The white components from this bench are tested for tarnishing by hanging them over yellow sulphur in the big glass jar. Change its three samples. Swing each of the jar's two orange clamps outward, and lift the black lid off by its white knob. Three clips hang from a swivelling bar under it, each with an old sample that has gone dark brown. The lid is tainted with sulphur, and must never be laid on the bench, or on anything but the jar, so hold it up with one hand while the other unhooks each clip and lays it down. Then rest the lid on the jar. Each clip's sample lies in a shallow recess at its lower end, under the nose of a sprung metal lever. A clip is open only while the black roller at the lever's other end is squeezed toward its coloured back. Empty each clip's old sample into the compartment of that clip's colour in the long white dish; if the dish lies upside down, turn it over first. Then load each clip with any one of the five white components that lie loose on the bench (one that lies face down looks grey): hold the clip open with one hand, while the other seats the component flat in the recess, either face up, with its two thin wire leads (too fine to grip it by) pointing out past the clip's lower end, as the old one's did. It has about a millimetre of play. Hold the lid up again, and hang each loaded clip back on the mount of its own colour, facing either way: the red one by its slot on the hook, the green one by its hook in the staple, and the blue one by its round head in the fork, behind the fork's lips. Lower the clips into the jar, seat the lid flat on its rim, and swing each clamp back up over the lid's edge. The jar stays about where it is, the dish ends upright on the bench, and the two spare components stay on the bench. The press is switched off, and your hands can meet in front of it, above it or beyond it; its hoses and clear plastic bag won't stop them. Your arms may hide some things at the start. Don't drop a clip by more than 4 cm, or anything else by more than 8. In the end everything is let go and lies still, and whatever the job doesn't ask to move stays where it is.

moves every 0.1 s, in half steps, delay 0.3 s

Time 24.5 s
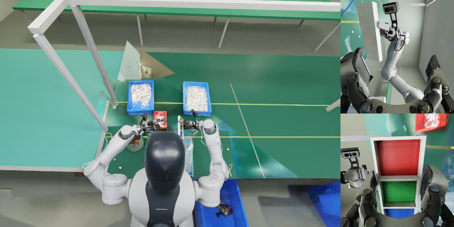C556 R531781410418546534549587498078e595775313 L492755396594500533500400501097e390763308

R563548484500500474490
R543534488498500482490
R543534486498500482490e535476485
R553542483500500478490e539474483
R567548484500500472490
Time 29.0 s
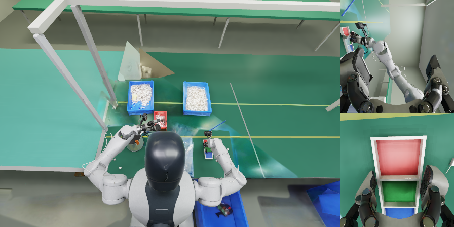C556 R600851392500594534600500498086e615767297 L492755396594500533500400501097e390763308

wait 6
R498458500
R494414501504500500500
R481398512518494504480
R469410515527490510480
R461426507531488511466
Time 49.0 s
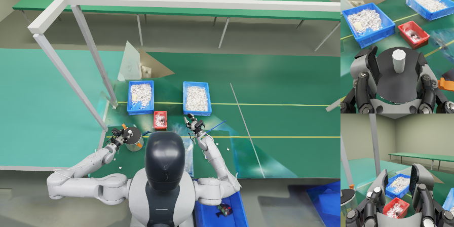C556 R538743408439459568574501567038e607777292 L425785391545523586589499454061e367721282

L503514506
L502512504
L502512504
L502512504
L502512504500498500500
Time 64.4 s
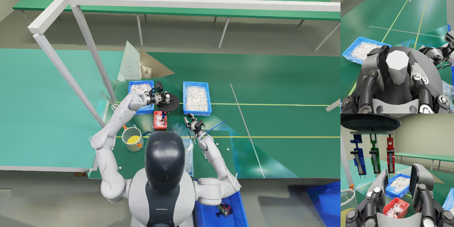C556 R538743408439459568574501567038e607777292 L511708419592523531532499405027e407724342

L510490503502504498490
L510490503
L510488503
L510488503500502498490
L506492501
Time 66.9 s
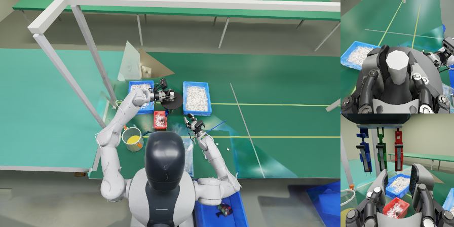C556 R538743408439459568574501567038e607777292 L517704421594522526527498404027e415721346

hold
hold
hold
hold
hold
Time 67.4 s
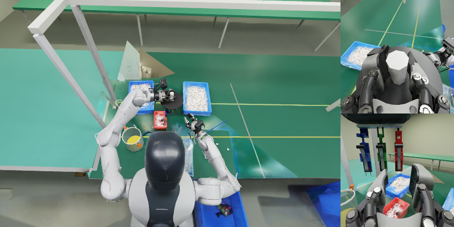C556 R538743408439459568574501567038e607777292 L517704421594522526527498404027e415721346

hold
hold
hold
hold
hold
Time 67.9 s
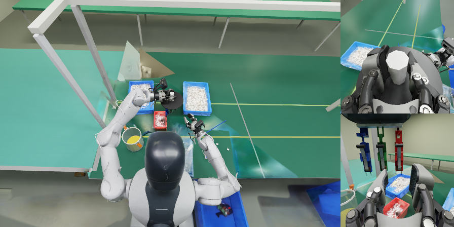C556 R538743408439459568574501567038e607777292 L517704421594522526527498404027e415721346

hold
hold
hold
hold
hold
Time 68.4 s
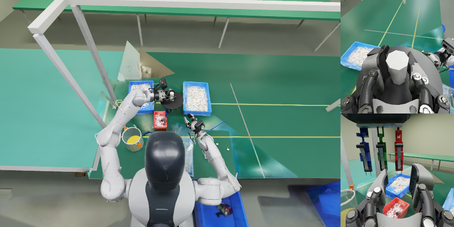C556 R538743408439459568574501567038e607777292 L517704421594522526527498404027e415721346

hold
hold
hold
hold
hold
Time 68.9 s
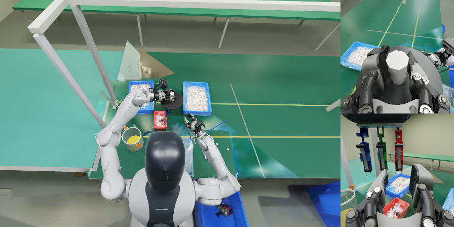C556 R538743408439459568574501567038e607777292 L517704421594522526527498404027e415721346

hold
hold
hold
hold
hold
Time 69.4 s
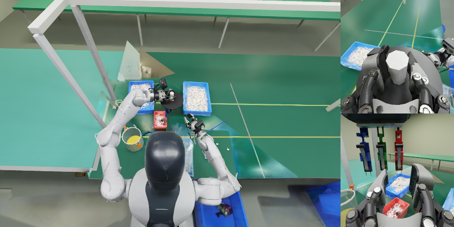C556 R538743408439459568574501567038e607777293 L517704421594522526527498404027e415721346

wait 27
R482496522
R467494539500496500500
R463490539500494502500
R478490524
R482492520
R482496522500498498500
R480496522500496500500
R483494518
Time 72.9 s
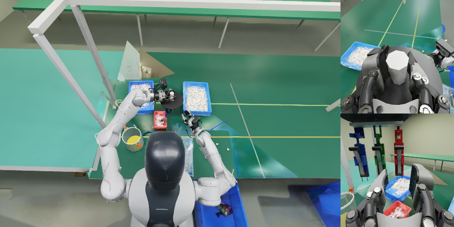C556 R532742414438459567573501569038e602778300 L517704421594522526527498404027e415721346

R487496513
R489496511
R489498511500498498500
R489498511
R489496511
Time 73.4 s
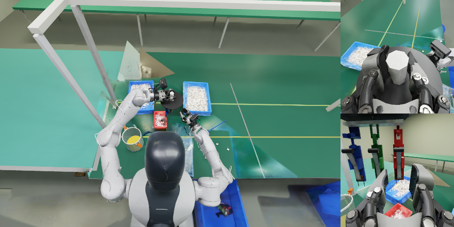C556 R529741419437459566572501570038e599779304 L517704421594522526527498404027e415721346

R491498507
R496498502
hold
hold
hold
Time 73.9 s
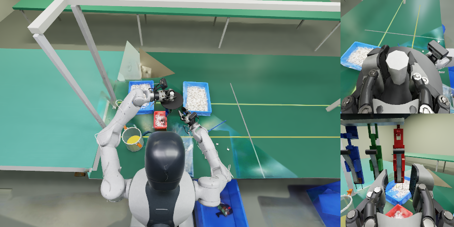C556 R527741421436460565571501570038e597778307 L517704421594522526527498404027e415721346

R489500511
R481500518
R479498518
R483498516
R487498513
R487498511
R489498509
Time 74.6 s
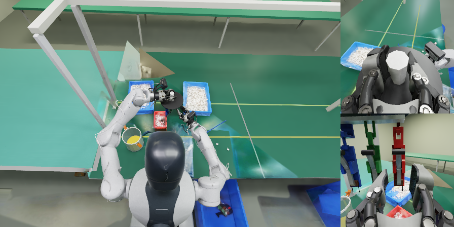C556 R524741424436460565571501570038e595778310 L517704421594522526527498404027e415721346

R489500509
R489500509
R493500507
R496498502
hold
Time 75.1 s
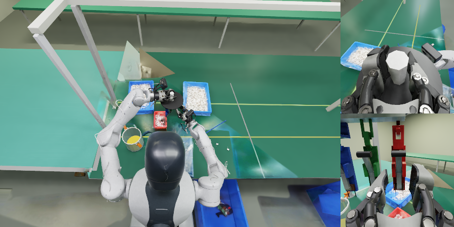C556 R521740426436460565571501570038e592778312 L517704421594522526527498404027e415721346

hold
R500500500500498500462
R500500500500498500462
R500500500500500500475
R500500500500500500477
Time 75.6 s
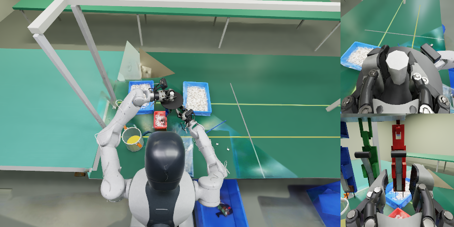C556 R521740427436460565571501571032e591778313 L517704421594522526527498404027e415721346

R500500500500500500477
R500500500500500500477
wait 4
R504498496491500493490
R507496493484498483490
R511494489482498479490
R513492491482500479490
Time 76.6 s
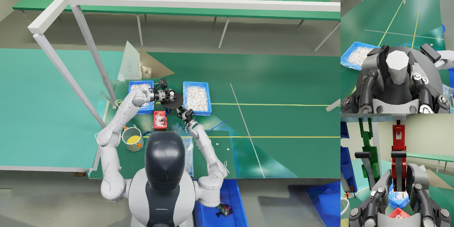C556 R520740427435461565570501571024e592777313 L517704421594522526527498404027e415721346

R513492489484500481490
R513492491484500481490
R511490491484500481490
R511490491484500481490
R513490489491500489490
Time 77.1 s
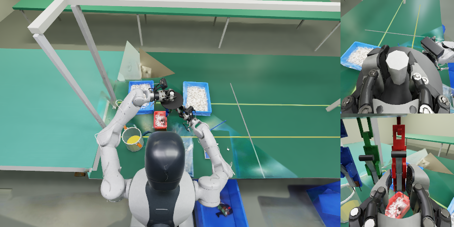C556 R522740425430484569570502572024e599773312 L517704421594522526527498404027e415721346

R513490489
R513492489
R511494489
R507496493
R507498493
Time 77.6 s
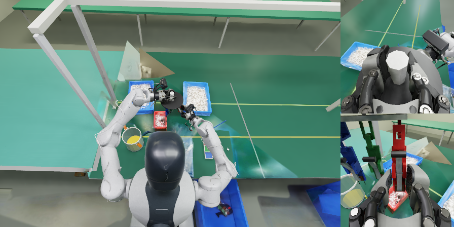C556 R525738422428497570570501572024e604769313 L517704421594522526527498404027e415721346

R509498491
R509500491
R509500491
R511502491
R511502493
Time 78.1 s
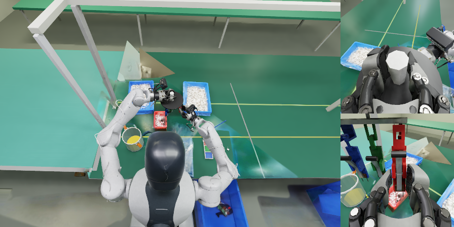C556 R526736420428497570570501572024e606768311 L517704421594522526527498404027e415721346

R508502495
hold
hold
hold
hold
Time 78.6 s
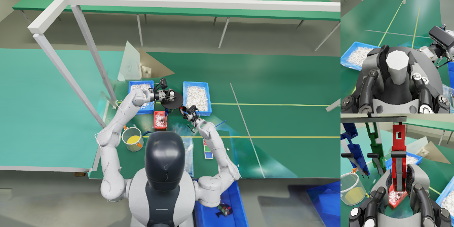C556 R528737419428497570570501572024e608768308 L517704421594522526527498404027e415721346

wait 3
R515518485498500498490
R531538467496500496490
R539550458495500494490
R526564476489500489490
R513578491482500483490
R506580497480500482490
R506580499480500480490
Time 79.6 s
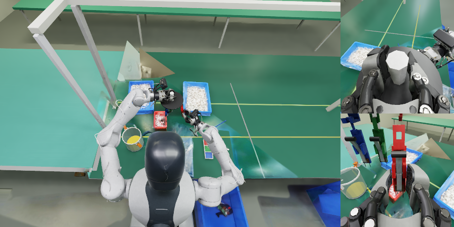C556 R533743413428501570570501572024e612767302 L517704421594522526527498404027e415721346

R504578502482500479490
R504574504482502481490e491508507
R502544502489502489490e490510505
R500542502489500491490
R504562502485500485490
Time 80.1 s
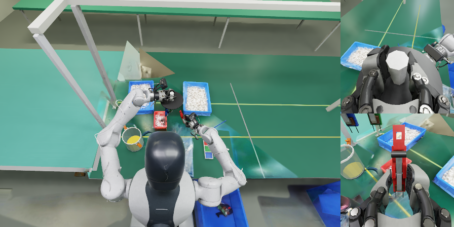C556 R535763412430524568570501571024e614766300 L517704421594522526527498404027e415721346

R502576502480500482490
R498544502489500489490
R500542502489500489490
R502560502484500483490
R502574502482500481490
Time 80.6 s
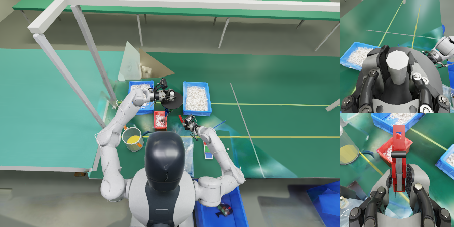C556 R536778412435541564571502571024e613767302 L517704421594522526527498404027e415721346

R498542502489498489490
R500544504489500489490
R502558504487500485490e476514518
R500576500480500482490e470516523
R494544501487500491490
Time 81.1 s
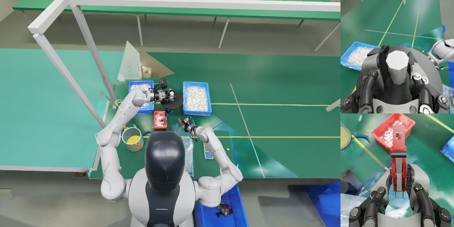C556 R537791412440555558571502571024e610767306 L517704421594522526527498404027e415721346

R496542502489500489490
R502558504486500483490
R500574502482498481490
R496542502489498491490
R498542502489500489490
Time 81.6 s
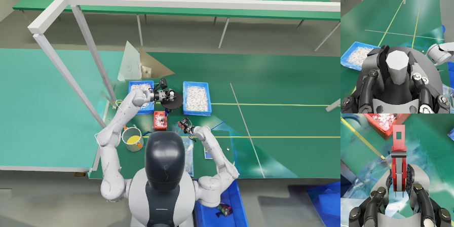C556 R538806413449570550571502570024e605769310 L517704421594522526527498404027e415721346

R502560502484500483490
R498576500480500482490
R496542502489498489490
R496540502489498489490
R502558504487500485490
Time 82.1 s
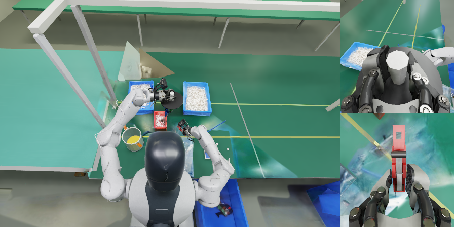C556 R539822413459582540572502570024e600770315 L517704421594522526527498404027e415721346

R498572500482500483490e448510529
R496544500489500489490e462508519
R490534503
R496536504498498498490
R498542498
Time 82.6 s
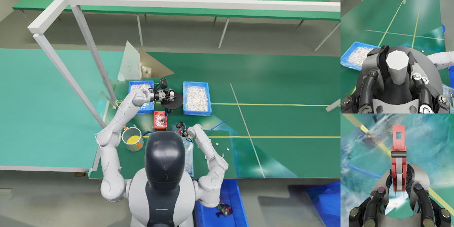C556 R540836412469590530572502570024e591772321 L517704421594522526527498404027e415721346

R498532500
R498524500
R498520500
R496518498
R496514498
